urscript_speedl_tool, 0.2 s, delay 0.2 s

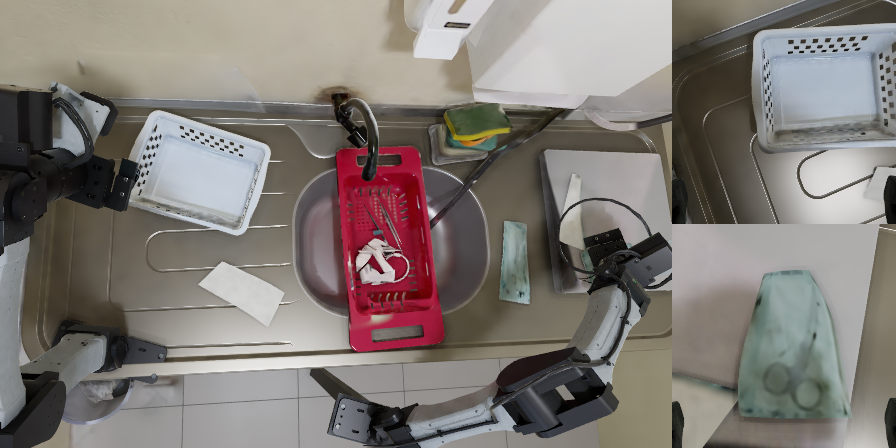R 752 862 108, 65 73 21, 31 0 -95, 98. L -215 680 212, 15 88 44, 95 -1 -30, 98. Camera 979, 18 97 19, 98 -18 0

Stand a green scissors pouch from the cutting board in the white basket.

speedl(in_tool([0.012, 0.016, 0.097, 0.01, -0.05, 0.00]), a=5) # right
rq_move(0) # right
speedl(in_tool([0.000, 0.000, 0.000, 0.00, 0.00, 0.00]), a=5) # left
rq_move(0) # left
